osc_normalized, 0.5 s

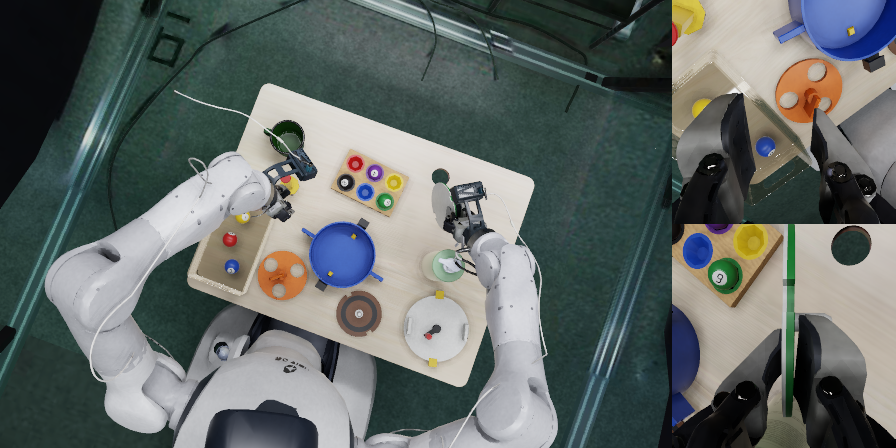R 561 -223 181, 43 47 -77, 51 -83 -22, 6. L 430 140 261, 4 -32 -95, -56 -79 25, 34. Camera 334 -13 1535, 8 3 -100, 34 -94 0

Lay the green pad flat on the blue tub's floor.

[-0.055, 0.319, 0.103, -0.251, -0.359, 0.344, 1.00, 0.258, -0.143, 0.178, -0.018, 0.258, 0.480, 0.44]
